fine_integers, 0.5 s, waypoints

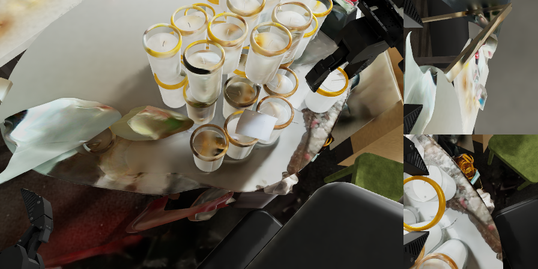R 223 -421 144, 6 -2 -100, 37 93 0, 86. L 479 237 173, 95 -15 -27, -16 -99 -1, 108. Camera 159 35 686, 29 -28 -92, -70 -72 0
22280,-42105,14445,5843,30218,-162,8555,47900,23687,17299,24302,-2032,18448,10780

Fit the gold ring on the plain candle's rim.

22313,-44085,13845,5867,30208,-188,7495,47900,23687,17299,24302,-2032,18448,10780
